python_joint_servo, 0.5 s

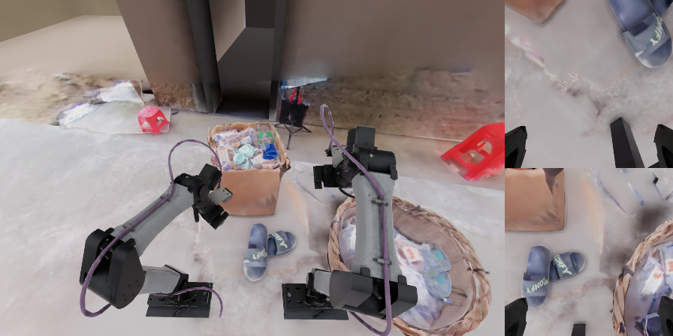R joints -12 74 91 -78 -6 -11, 278 -271 590, 49 0 -87, 2 -100 1, 90. L joints -22 77 60 -62 0 19, 239 133 423, 17 -7 -98, -65 -76 -6, 90. Camera -125 -25 1107, 66 1 -75, 1 -100 -1
right.servo_j([-0.207, 1.284, 1.587, -1.364, -0.099, -0.198])
right.gripper.move(0.090)
left.servo_j([-0.392, 1.343, 1.047, -1.085, -0.006, 0.323])
left.gripper.move(0.090)

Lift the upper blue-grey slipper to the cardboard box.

left.servo_j([-0.839, 1.810, 1.006, -0.752, -0.171, 0.509])
